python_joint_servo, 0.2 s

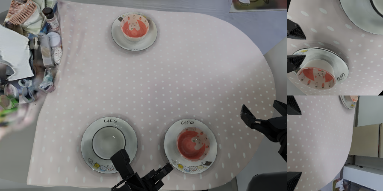R joints 25 -22 -16 -160 -56 72 -29, 372 -219 194, 81 12 -58, 16 -99 2, 108. L joints 17 77 -61 -152 106 -24 33, 154 81 76, 36 -53 -77, 46 -62 64, 36. Camera 132 217 878, 34 -7 -94, 1 -100 8
right.servo_j([0.439, -0.387, -0.280, -2.797, -0.970, 1.263, -0.507])
right.gripper.move(0.108)
left.servo_j([0.298, 1.337, -1.061, -2.660, 1.844, -0.417, 0.582])
left.gripper.move(0.036)

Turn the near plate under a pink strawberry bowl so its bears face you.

left.servo_j([0.207, 1.663, -0.948, -2.733, 2.101, -0.269, 0.401])
left.gripper.move(0.070)
